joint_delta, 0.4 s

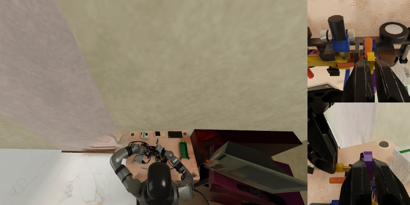R joints -34 -21 37 11 27 -1 29, 306 65 120, 37 92 -13, 93 -37 3, 8. L joints -103 66 -103 -13 45 -40 -35, 274 107 100, 25 -13 -96, 41 91 -2, 6. Camera -55 50 1145, 64 0 -77, 2 -100 2

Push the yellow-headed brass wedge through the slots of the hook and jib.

R500499499495501505498492 L502508495497511495514494
